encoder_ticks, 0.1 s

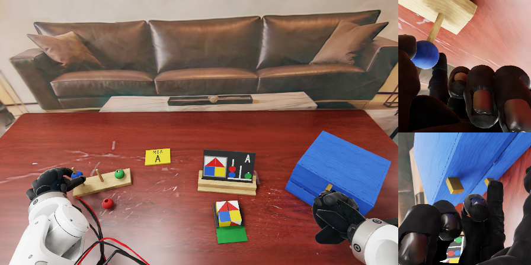R joints -72 -13 31 -114 -101 1 18, 409 -356 101, 19 -68 -71, -91 -39 13, 25, tips -53 -138 167, -25 -167 161, -30 -151 102, -14 -149 95, -3 -130 70. L joints 85 -91 -103 -78 68 26 8, 557 369 62, 77 -28 -57, 34 94 0, 27, tips -25 136 201, -10 164 190, -1 133 118, 2 131 100, 14 126 83. Camera 165 -9 616, 73 1 -68, 1 -100 0
1230,1903,2399,749,904,2059,2249,25,-53,-138,167,-25,-167,161,-30,-151,102,-14,-149,95,-3,-130,70,3017,1015,874,1158,2819,2344,2136,27,-25,136,201,-10,164,190,-1,133,118,2,131,100,14,126,83

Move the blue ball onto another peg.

1230,1903,2399,749,904,2059,2249,28,-53,-138,167,-25,-167,161,-30,-151,102,-14,-149,95,-3,-130,70,3012,1013,871,1175,2814,2337,2151,10,-25,136,201,-10,164,190,-1,133,118,2,131,100,14,126,84
